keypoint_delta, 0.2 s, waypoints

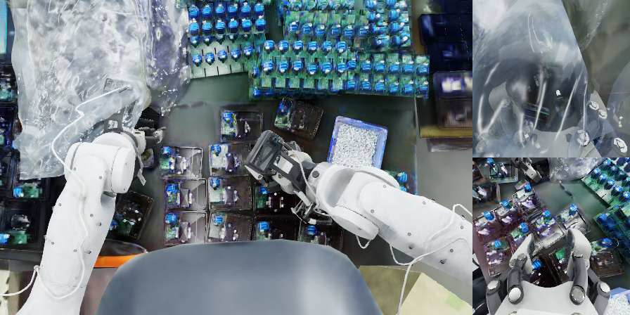R 39 880 167, -70 57 42, 52 0 86, 49. L -212 974 246, 7 86 50, 99 0 -14, 93. Camera 1010, 0 98 18, 100 0 0

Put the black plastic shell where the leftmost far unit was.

R500500500498500496503500504 L502512507505499498496499500
